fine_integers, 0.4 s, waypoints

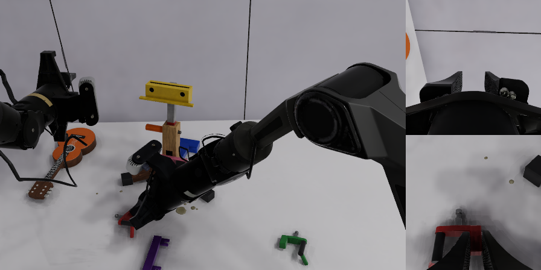R 354 72 20, 25 65 -72, 83 -52 -18, 10. L 538 194 180, 95 -18 -25, 25 -1 97, 31. Camera -181 -3 618, 78 -6 -62, -8 -100 0
35390,7167,2016,-22498,-11429,-7645,1033,53830,19356,18032,14646,12611,9319,3055

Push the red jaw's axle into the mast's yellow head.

34416,7855,4925,-22400,-9964,-7120,0,53830,19356,18041,14661,12601,9308,3100
